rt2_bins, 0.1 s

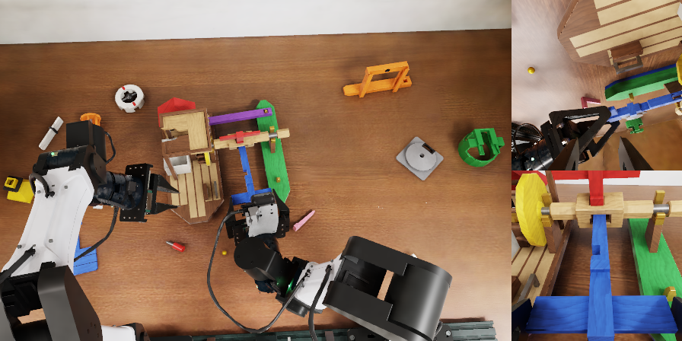R 291 23 84, 94 15 -31, 16 -99 -1, 84. L 279 178 140, 9 -64 -76, 97 -10 20, 26. Camera 19 32 914, 37 -2 -93, -4 -100 0

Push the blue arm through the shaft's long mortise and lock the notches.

0 128 128 128 128 128 128 35 128 128 128 128 128 128 184
